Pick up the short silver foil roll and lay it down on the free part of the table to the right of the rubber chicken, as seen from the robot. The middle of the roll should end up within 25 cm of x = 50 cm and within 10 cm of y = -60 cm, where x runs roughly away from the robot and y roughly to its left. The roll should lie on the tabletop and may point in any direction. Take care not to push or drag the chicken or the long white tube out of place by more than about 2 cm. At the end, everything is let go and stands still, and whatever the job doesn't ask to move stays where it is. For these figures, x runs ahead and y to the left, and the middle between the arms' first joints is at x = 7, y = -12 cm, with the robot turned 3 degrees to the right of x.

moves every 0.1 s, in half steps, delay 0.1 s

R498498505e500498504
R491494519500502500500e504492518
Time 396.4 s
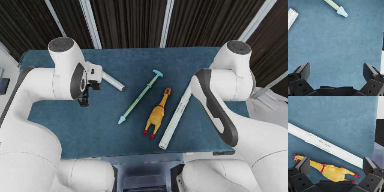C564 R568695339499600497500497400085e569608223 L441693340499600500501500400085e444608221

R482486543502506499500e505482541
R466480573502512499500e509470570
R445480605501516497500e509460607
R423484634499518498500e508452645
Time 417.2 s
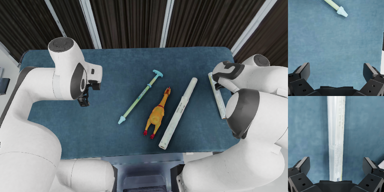C564 R616738374498599514401500487085e576604284 L441693340499600500501500400085e444608221

R501494497
R500494500
R501492502
R499494503
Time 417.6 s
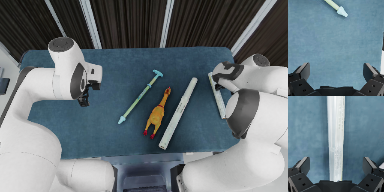C564 R616738373498599513401500487085e576604283 L441693340499600500501500400085e444608221

R501494502
hold
hold
hold
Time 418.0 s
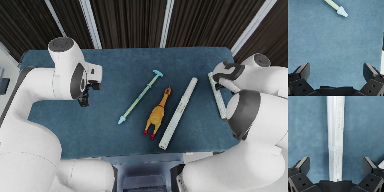C564 R616737374498599514401500487085e576604283 L441693340499600500501500400085e444608221

hold
hold
hold
hold
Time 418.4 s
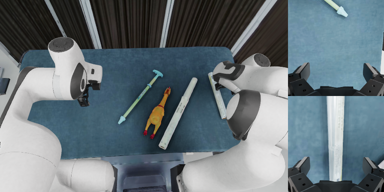C564 R616737374498599514401500487085e576604283 L441693340499600500501500400085e444608221

hold
hold
hold
hold
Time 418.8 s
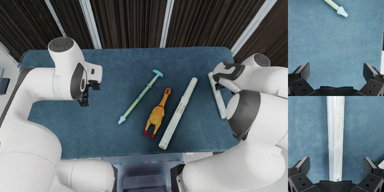C564 R616737374498599514401500487085e576604283 L441693340499600500501500400085e444608221

hold
hold
hold
hold
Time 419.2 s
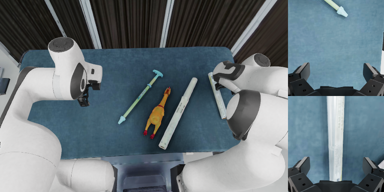C564 R616737374498599514401500487085e576604283 L441693340499600500501500400085e444608221

done
